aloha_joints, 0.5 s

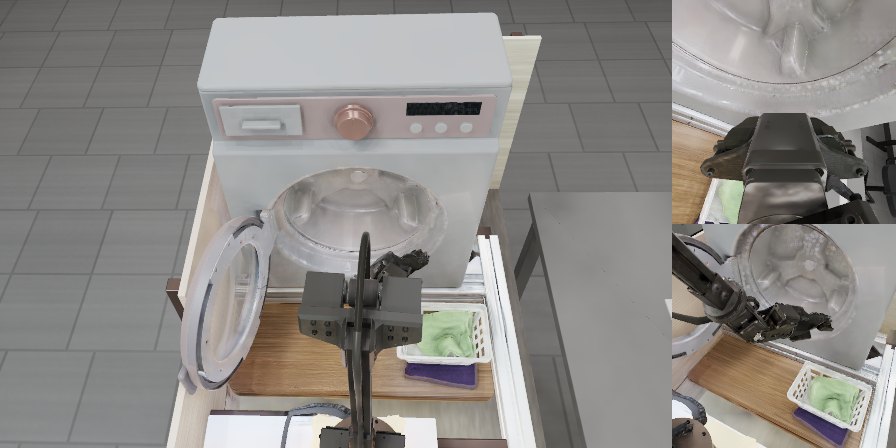R joints -4 1 60 29 -31 -65, 296 -67 169, 76 -34 -55, 14 -75 65, 46. Camera -201 -1 927, 60 5 -80, 3 -100 -4
[-0.078, 0.023, 1.055, 0.513, -0.545, -1.126, 0.82]

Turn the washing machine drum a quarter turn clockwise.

[0.052, 0.299, 0.883, 0.571, -0.889, -1.157, 0.82]
